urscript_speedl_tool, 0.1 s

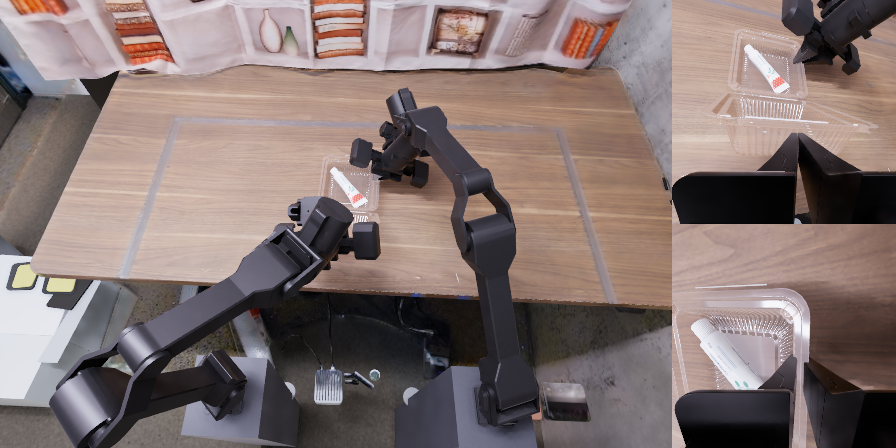R 99 794 580, -36 92 15, 92 37 -10, 2. L 7 675 371, 31 65 69, 95 -29 -15, 0. Camera 826, 0 87 49, 100 0 0

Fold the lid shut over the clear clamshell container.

speedl(in_tool([0.000, 0.000, 0.000, 0.00, 0.00, 0.00]), a=5) # right
rq_move(255) # right
speedl(in_tool([0.058, 0.014, 0.008, 0.04, 0.08, -0.03]), a=5) # left
rq_move(255) # left
